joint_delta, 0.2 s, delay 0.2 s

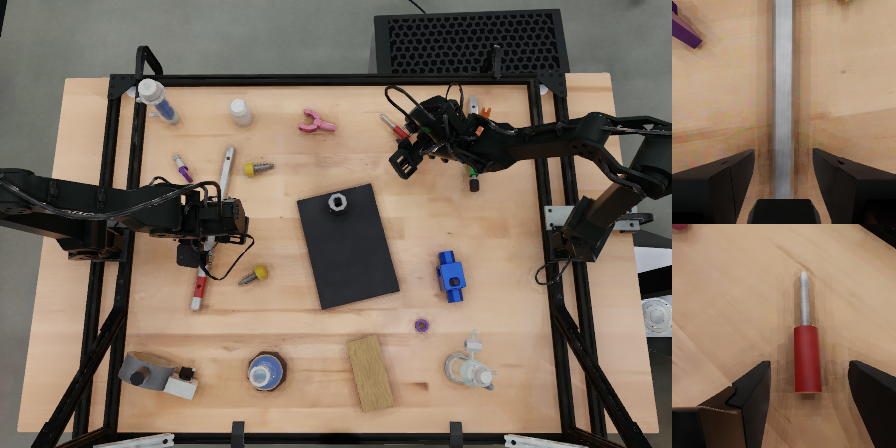R joints -32 101 39 12 9 9, 232 -150 26, 46 43 -77, 71 -71 3, 40. L joints 4 82 36 -41 -10 103, 40 254 30, 17 -3 -99, -16 -99 0, 43. Camera -160 -3 949, 21 1 -98, 0 -100 -1

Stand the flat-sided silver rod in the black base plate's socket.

R497520503517497499499 L500517493520497500499
